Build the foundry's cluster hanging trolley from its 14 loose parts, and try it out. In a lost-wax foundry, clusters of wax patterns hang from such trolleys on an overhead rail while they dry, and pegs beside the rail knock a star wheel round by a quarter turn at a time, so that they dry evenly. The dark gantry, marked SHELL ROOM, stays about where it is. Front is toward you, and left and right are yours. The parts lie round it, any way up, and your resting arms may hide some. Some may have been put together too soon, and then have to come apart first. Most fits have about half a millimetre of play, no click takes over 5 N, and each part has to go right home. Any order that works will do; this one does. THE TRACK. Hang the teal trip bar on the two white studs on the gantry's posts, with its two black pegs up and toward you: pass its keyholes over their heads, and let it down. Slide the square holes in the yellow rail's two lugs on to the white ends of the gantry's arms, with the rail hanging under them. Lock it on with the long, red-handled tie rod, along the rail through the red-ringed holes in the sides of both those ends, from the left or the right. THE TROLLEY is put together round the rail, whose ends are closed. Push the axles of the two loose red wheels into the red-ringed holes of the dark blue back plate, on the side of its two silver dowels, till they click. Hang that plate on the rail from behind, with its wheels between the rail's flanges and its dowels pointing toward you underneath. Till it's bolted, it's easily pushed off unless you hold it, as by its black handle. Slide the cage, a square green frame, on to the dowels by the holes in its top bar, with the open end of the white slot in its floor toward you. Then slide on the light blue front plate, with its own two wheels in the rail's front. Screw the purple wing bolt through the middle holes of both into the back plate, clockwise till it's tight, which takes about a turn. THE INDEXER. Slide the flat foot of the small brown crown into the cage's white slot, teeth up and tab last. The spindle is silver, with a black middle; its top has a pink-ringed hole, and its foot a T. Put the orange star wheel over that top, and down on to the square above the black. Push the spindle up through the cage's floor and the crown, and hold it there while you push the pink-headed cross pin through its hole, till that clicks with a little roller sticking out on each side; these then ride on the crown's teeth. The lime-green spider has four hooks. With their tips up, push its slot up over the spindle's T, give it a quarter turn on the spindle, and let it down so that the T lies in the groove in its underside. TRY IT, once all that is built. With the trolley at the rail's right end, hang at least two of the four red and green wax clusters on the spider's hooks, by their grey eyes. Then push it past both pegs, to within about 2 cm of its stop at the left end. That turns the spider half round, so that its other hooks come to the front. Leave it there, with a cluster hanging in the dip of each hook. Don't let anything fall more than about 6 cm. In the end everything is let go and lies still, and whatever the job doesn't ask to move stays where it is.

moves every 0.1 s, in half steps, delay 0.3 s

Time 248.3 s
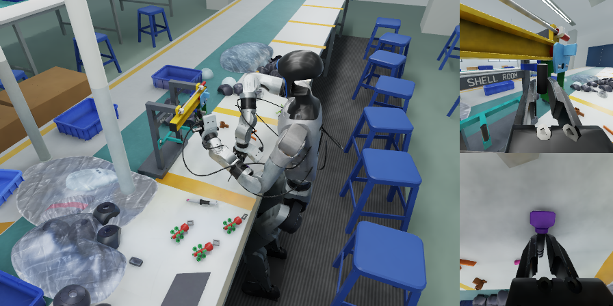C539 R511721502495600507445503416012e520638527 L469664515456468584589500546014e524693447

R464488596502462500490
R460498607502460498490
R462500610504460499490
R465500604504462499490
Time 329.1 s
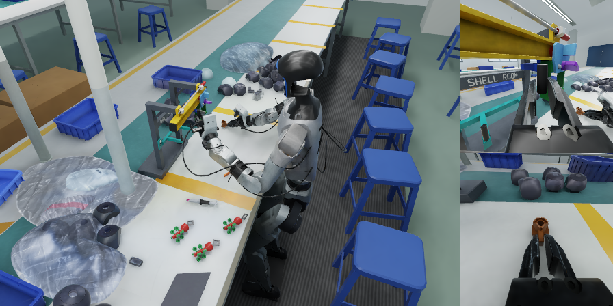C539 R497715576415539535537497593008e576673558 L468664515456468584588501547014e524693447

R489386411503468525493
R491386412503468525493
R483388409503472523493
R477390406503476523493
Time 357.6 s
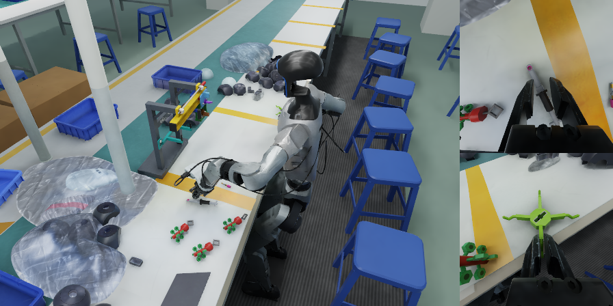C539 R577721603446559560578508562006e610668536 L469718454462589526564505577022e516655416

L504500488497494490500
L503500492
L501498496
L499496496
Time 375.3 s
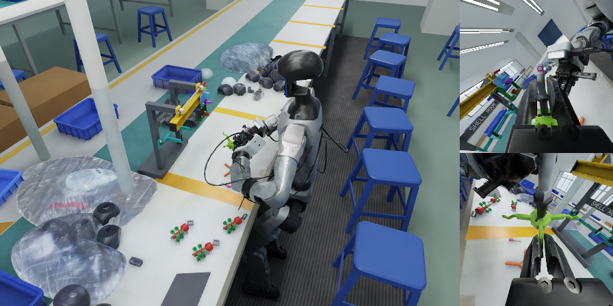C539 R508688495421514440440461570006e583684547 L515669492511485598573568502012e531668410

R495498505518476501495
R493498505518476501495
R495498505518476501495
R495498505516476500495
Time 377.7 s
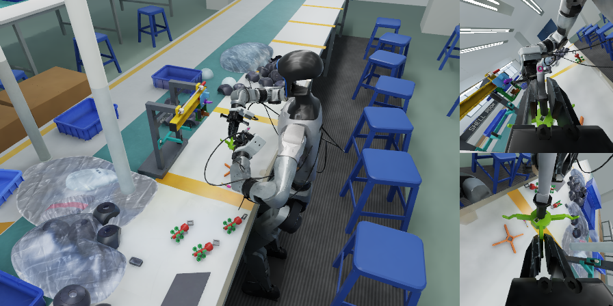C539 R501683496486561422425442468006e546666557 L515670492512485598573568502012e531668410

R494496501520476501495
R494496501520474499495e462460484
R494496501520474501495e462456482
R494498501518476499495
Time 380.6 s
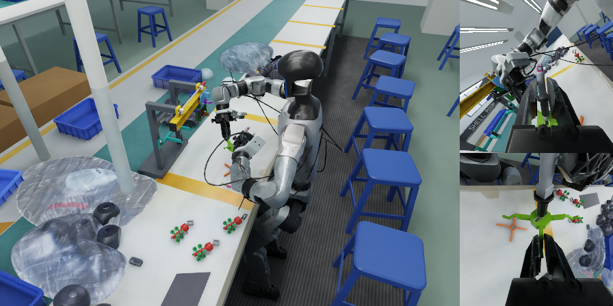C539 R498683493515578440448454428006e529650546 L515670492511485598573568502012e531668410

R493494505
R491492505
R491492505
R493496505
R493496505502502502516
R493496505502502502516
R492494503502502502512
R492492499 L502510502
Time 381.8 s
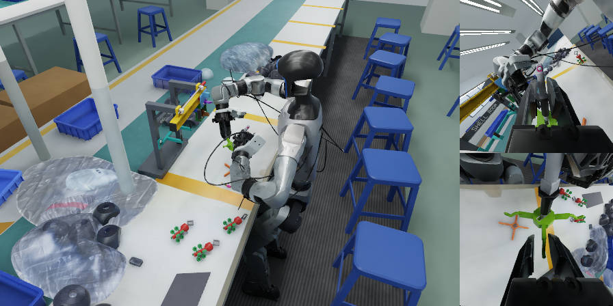C539 R498683494515580442448457426019e528650546 L515668492511483598573568503012e531668410

L502504500
L500504500
hold
hold
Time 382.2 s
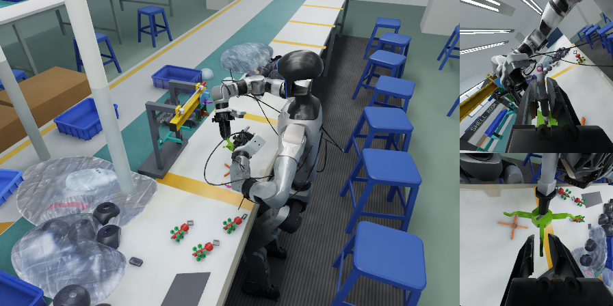C539 R497683494515580442448456427019e528649546 L515669492511484598573568502012e531668410

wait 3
R496486512
R495470521
R494454529
R493448531
R495446532500492512500e507454507
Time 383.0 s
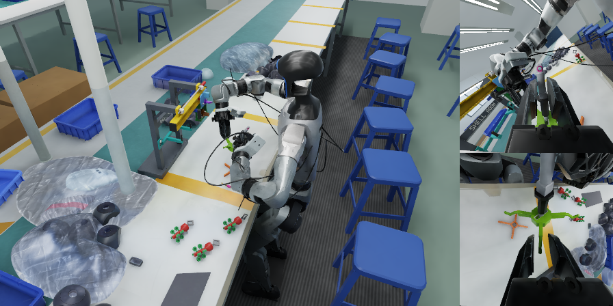C539 R497682495514580442448456426020e528649546 L515669492511485598573568502012e531668410

R499448532503486525500e514448512
R510468526508476542500 L494494499507496493490
R519488511509470552500 L488488498512490486490
R521494505513466563510 L479482495517484478490
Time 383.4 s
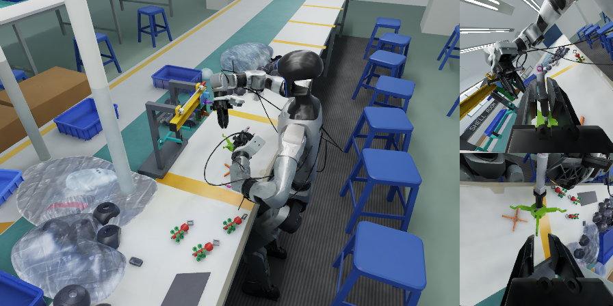C539 R495672501510582443452454425020e529643547 L515669492511485598573568502012e531668410

R520492499515464567510 L473478494520482473490
R518488501514464569506e544484531 L470476496520480471490
R518490501514464569500e546490531 L470476496520480471490
R518492501514464569500 L472476496520480471490
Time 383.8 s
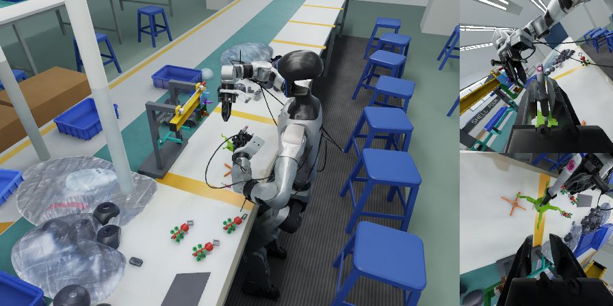C539 R497667504489585448485447416028e536637553 L512667491503477597579560512012e533670410

R517490496512464568500 L471476494522480471490
R513488494514466569500 L473478494520482471490
R509484491514466571500 L473478494520482471490
R508484487514466571500 L473480494520482471490
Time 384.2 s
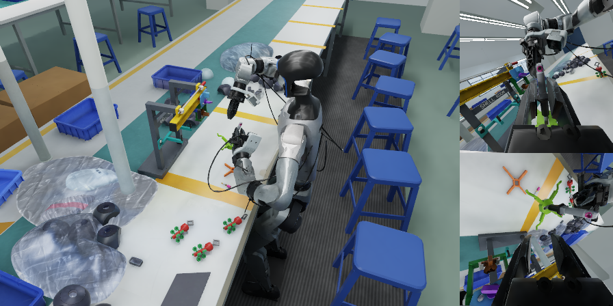C539 R501665504465579449524455414029e544636559 L507663491487466593585544528012e535671410

R506482489512468572500 L473480494520482471490
R506480489511468574500 L473480494520482471490
R503478490513468575500 L475480494520482471490
R498478486512470570500 L476482497520482471490
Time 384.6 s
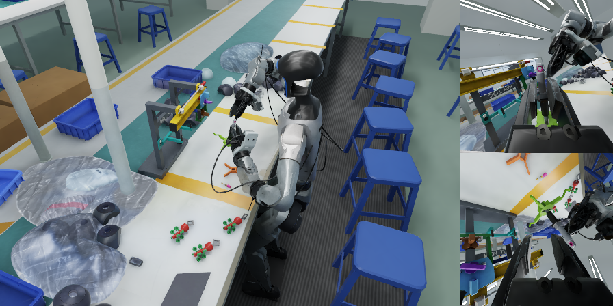C539 R503663502448564444556476420029e551640563 L502659489471458586587526542012e536674410

R493480481513474566500 L476484497518482470490
R479492477508484546500 L476484497518482472490
R468504473504494525500 L477482495518484472490e508524513
R474512484501500506500 L479482495518484474490
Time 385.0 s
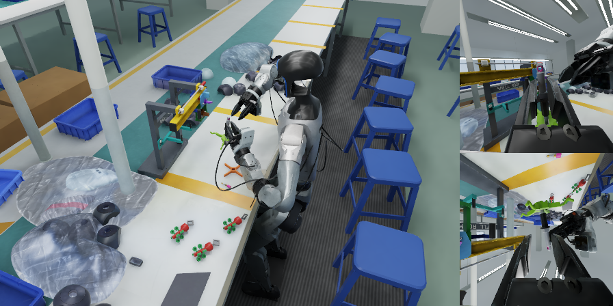C539 R505661499438545436574506433029e555647564 L497656488454454576584506554012e537677412

R484520502 L480482495518484476490
R490518511503506496500 L484484498513488482490
R493514507 L488488498510490485490
R495512505 L496494499505496491490
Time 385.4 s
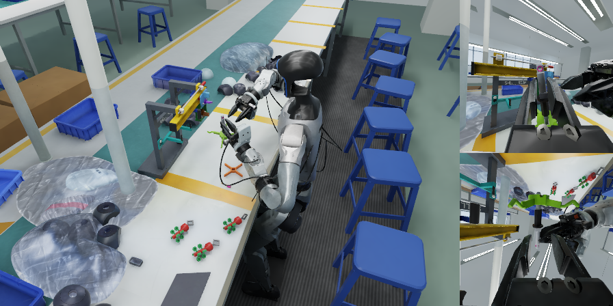C539 R502659494436537433576516437029e552651563 L493653487441454566578488562012e538680414

R495510505
R497508506 L504498503
R497506504 L504500503
L504500503
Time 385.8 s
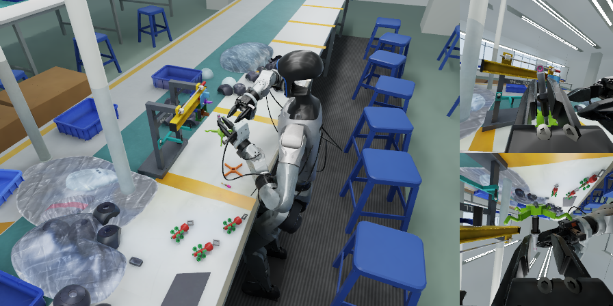C539 R501661495435538434575516436029e552651563 L491652487433455559572478565012e537682416

L504498501
L504498501
hold
hold
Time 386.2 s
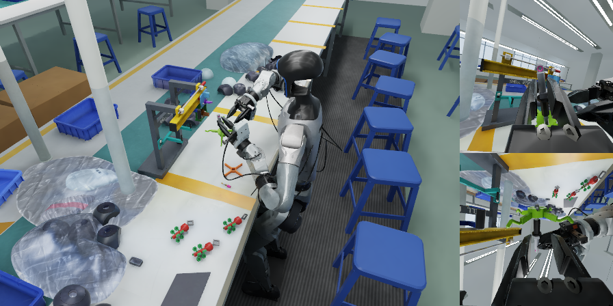C539 R501661495435539435575516435029e552652563 L491651487433455559573478565012e537682416

hold
R489500494
R477502489498500502500
R468506481
R464510481
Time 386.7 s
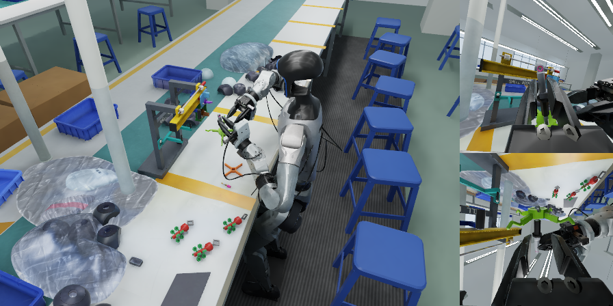C539 R501661495435539434575515435029e551652563 L491651487433455560573478565012e537682416

R467512479
R469516479
R476512484
R482508487
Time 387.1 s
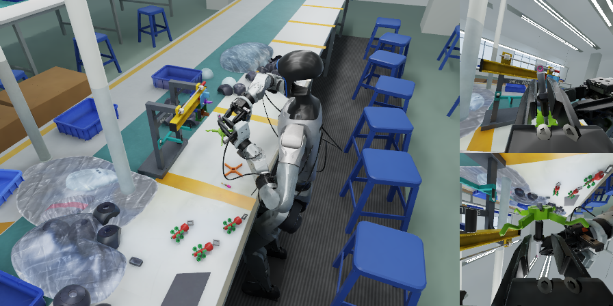C539 R496662491435537433575515436029e546654560 L491651487433455560573478565012e537682416

R491502495
R497500495
R498496500499500504471
R500496498499500504471
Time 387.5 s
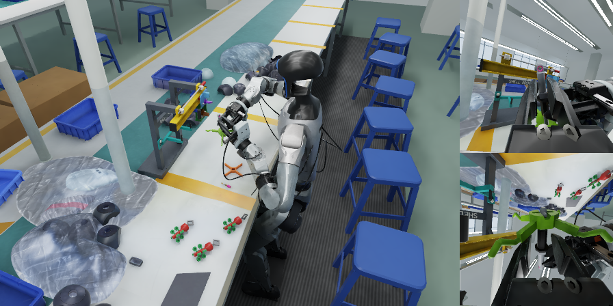C539 R492665488435538434575515435029e541656557 L491651487433455560573478565012e537682416

R500494498499500504484
R498492502499502504487
R498494502500502502487
R498494502500500502487
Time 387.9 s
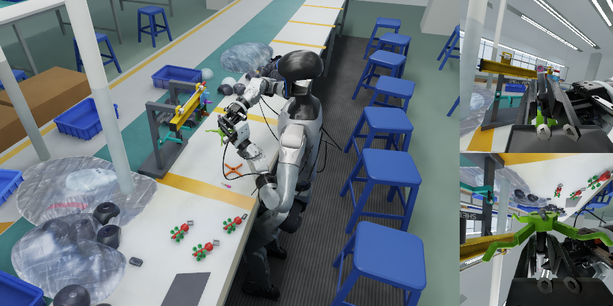C539 R492665488435538434575515435014e541656557 L491651487433456560573478565012e537682416

R498494502
R498496500
R498496500
R498496500
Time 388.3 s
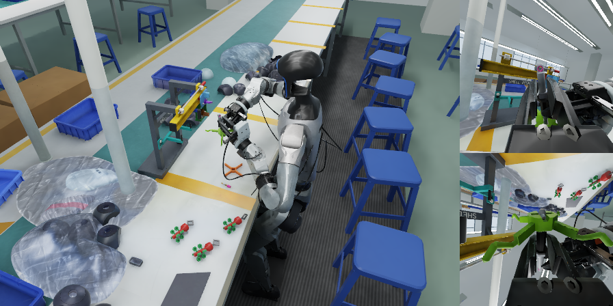C539 R492665488435538434575515435014e541656557 L491651487433455560573478565012e537682416

hold
hold
hold
L500502502500500500519
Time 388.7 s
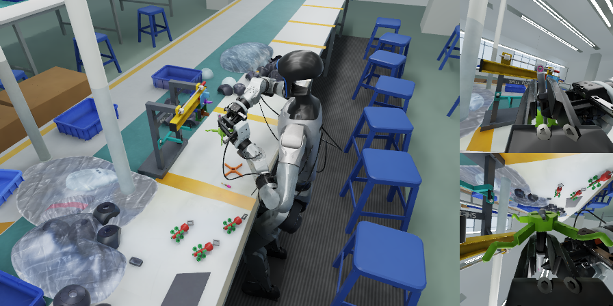C539 R492665488435538434575515436014e541656557 L491651487433455560573477565012e537682416

L500502502500500500519
L500502502500500500515
R507504497
R507506497
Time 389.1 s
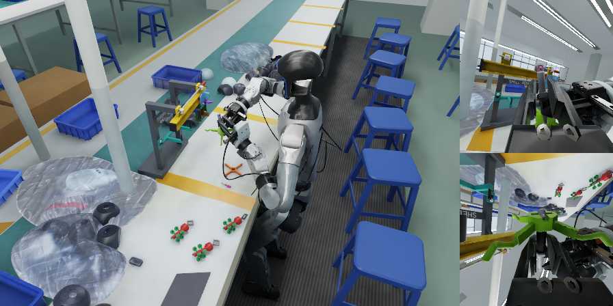C539 R491664489434537434574516435014e541656557 L491651487433455559573477565022e537682416

R505504497
R504504499
R504504499
R502504498
hold
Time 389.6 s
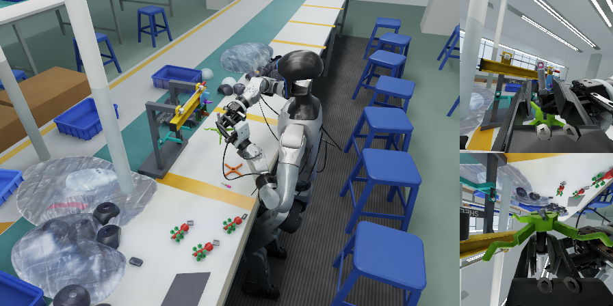C539 R491664489434537435574516434014e541656557 L491651487433455559573477565030e538682416

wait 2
L512508490
L523516479
L535532467494500497493
L542542464491500495493
L539566469476502486495
L532582476464504481500
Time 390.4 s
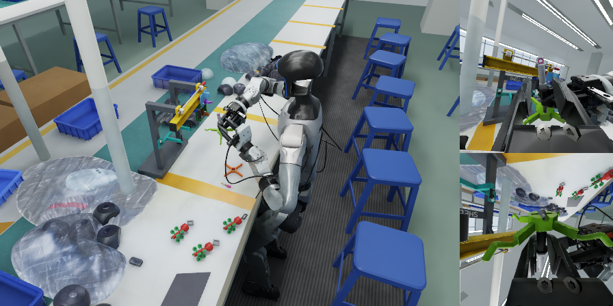C539 R491664489434537434574516435014e541656557 L493655485432458560572477565029e541681414

L526594488457506476500
L522596491457504474500
L527608508452504469500
L533626521445504464500
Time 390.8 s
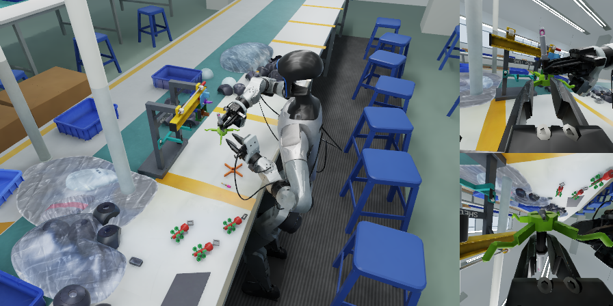C539 R491665489434537434574516435014e541656557 L500671480430480568571482568023e549672407

L540636532441506459500
L544642535439506459500
L544638533442504457500
L547634527442504457500
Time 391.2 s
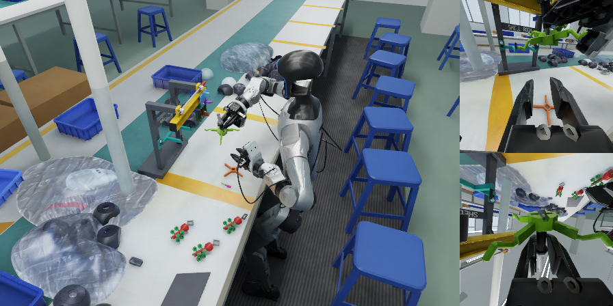C539 R491665489434537434574516435014e541656557 L504687482430509571570489570023e549670406

L544606518453506465500
L539584510464506473500
L528550502481504481500
L518528499490502488500
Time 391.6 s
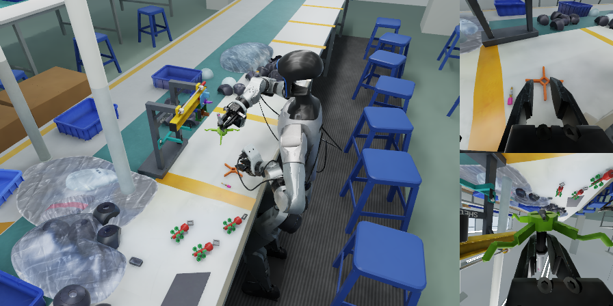C539 R491665489434537434574516435014e541656557 L508708488437544564570498571023e546680412

L512512498497500493500
L510504499
L508502499
L508502499
